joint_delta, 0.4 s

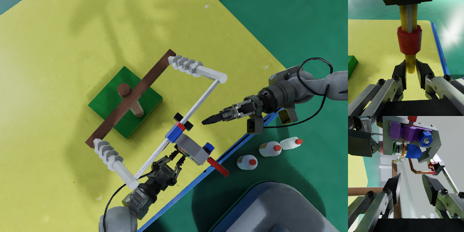R joints 5 29 -74 94 -39 19 52, 489 -50 315, 36 90 26, -21 -19 96, 40. L joints 13 -40 45 -81 -49 -4 48, 479 37 104, 10 -89 -44, -99 -14 4, 16. Camera 463 91 957, 14 -13 -98, -67 -74 0

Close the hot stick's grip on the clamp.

R504485502525567524467501 L500500500500500500500484
